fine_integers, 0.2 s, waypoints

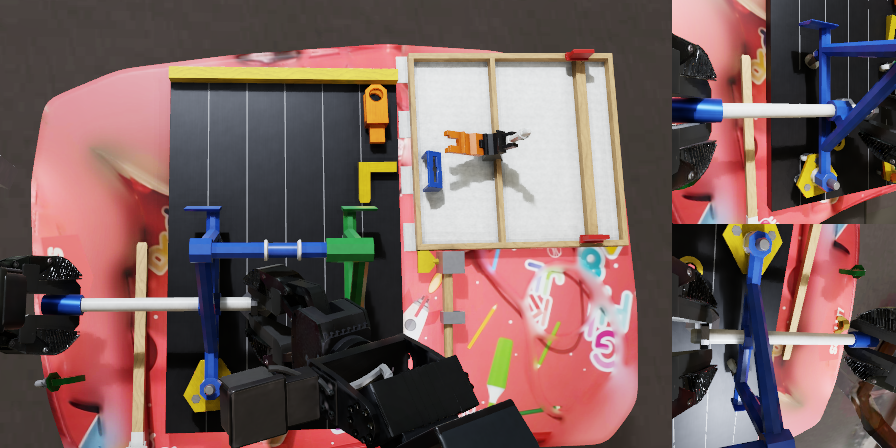R 323 29 97, 32 51 -80, 92 2 39, 24. L 326 223 85, 0 -49 -87, -100 1 0, 21. Camera 301 7 858, 14 -8 -99, -1 -100 8
32297,2859,9713,-19052,-21778,-9507,2415,32577,22318,8522,19266,-19355,5049,2129

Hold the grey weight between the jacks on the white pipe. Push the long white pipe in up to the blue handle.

32289,3970,9708,-19042,-21777,-9494,784,32561,22299,8532,19271,-19328,5059,368
